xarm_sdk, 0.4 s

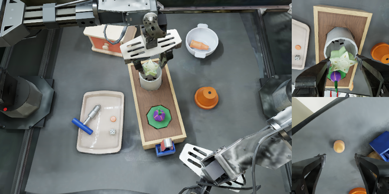R -217 -137 82, 0 1 -100, 50 87 1, 54. L 49 7 171, 0 -1 -100, 34 -94 1, 46. Camera -249 1 696, 37 4 -93, 2 -100 -4
right.set_servo_cartesian([-217.0, -136.7, 81.7, 179.5, -0.2, 150.0])
right.set_gripper_position(783)
left.set_servo_cartesian([49.4, 7.0, 170.6, 179.4, 0.1, 19.9])
left.set_gripper_position(668)

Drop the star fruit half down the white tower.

right.set_servo_cartesian([-216.0, -138.2, 62.9, 179.4, -0.3, 150.0])
right.set_gripper_position(787)
left.set_servo_cartesian([48.2, 9.0, 168.8, 179.9, 0.0, 20.4])
left.set_gripper_position(850)
